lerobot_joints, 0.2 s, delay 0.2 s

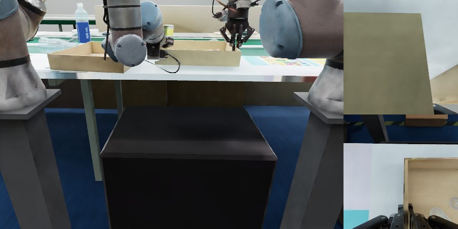R joints 93 -79 119 -121 -89 4, 429 -224 55, -16 0 -99, 0 100 0, 9. L joints 18 -51 139 -213 -32 -50, 479 73 57, 90 -3 -43, 3 100 0, 9. Camera -528 1 217, 91 1 -41, 2 -100 1
{"right_j1.pos": 93.5, "right_j2.pos": -78.5, "right_j3.pos": 119.3, "right_j4.pos": -121.3, "right_j5.pos": -89.3, "right_j6.pos": 4.1, "right_grip.pos": 10, "left_j1.pos": 18.0, "left_j2.pos": -51.2, "left_j3.pos": 139.1, "left_j4.pos": -212.5, "left_j5.pos": -31.9, "left_j6.pos": -50.0, "left_grip.pos": 11}

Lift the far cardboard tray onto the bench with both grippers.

{"right_j1.pos": 93.4, "right_j2.pos": -77.5, "right_j3.pos": 119.0, "right_j4.pos": -122.0, "right_j5.pos": -89.4, "right_j6.pos": 4.0, "right_grip.pos": 0, "left_j1.pos": 18.7, "left_j2.pos": -49.9, "left_j3.pos": 138.2, "left_j4.pos": -213.9, "left_j5.pos": -32.2, "left_j6.pos": -49.1, "left_grip.pos": 0}
